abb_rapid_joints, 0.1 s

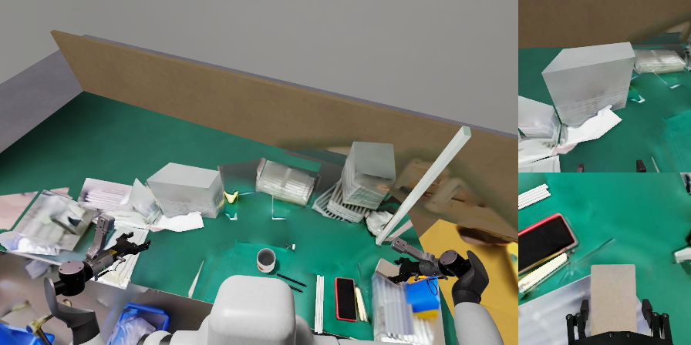R joints 52 93 -75 -72 37 -1 65, 334 -543 127, 24 35 -90, 84 -54 2, 70. L joints 22 41 -56 -118 -11 59 -72, 358 429 283, 75 -32 -58, -37 -93 3, 71. Camera -59 -8 1217, 62 1 -78, 3 -100 1
T_ROB_R: MoveAbsJ [52.0,93.2,-75.0,-72.2,37.2,-0.5,65.3], vmax, fine, tool0;
T_ROB_R: g_MoveTo 70.2;
T_ROB_L: MoveAbsJ [22.2,40.6,-55.8,-118.3,-11.4,58.7,-71.6], vmax, fine, tool0;
T_ROB_L: g_MoveTo 70.6;

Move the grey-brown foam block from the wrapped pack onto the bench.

T_ROB_R: MoveAbsJ [51.3,91.6,-75.6,-70.7,37.0,-0.8,65.2], vmax, fine, tool0;
T_ROB_R: g_MoveTo 70.6;
